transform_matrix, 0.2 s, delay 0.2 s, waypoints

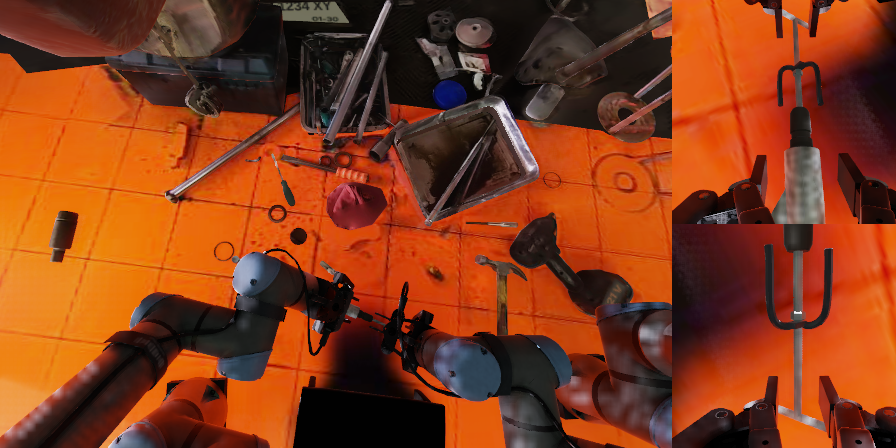R 145 -43 36, 0 0 -100, 90 -44 0, 29. L 215 98 52, -27 -58 -77, -90 43 -1, 50. Camera 263 151 755, 23 -4 -97, -5 -100 3
right matrix: 0.436 0.900 0.001 0.145 0.900 -0.436 0.001 -0.043 0.001 0.001 -1.000 0.036; gripper: 0.029
left matrix: -0.339 -0.900 -0.273 0.215 -0.690 0.435 -0.579 0.098 0.640 -0.008 -0.769 0.052; gripper: 0.050

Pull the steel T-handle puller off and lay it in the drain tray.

right matrix: 0.443 0.897 -0.002 0.146 0.897 -0.442 0.004 -0.041 0.003 -0.003 -1.000 0.026; gripper: 0.030
left matrix: -0.332 -0.901 -0.281 0.207 -0.690 0.434 -0.579 0.086 0.644 0.001 -0.765 0.027
